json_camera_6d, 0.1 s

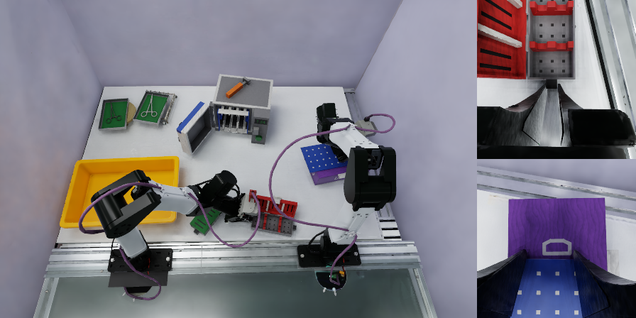R 403 -32 1019, 79 15 60, 21 85 -48, 60. L 35 204 958, 81 42 40, -20 85 -48, 14. Camera 956, 1 -49 -87
{"right": {"position": [0.403, -0.032, 1.019], "rotation": [0.579, -0.503, -0.641, 0.207, 0.852, -0.481], "gripper": 0.060}, "left": {"position": [0.035, 0.204, 0.958], "rotation": [0.547, -0.314, -0.776, -0.198, 0.852, -0.484], "gripper": 0.014}}

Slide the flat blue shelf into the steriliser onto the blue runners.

{"right": {"position": [0.379, -0.025, 1.029], "rotation": [0.641, -0.493, -0.588, 0.209, 0.849, -0.484], "gripper": 0.060}, "left": {"position": [0.035, 0.204, 0.958], "rotation": [0.547, -0.314, -0.776, -0.199, 0.852, -0.485], "gripper": 0.000}}
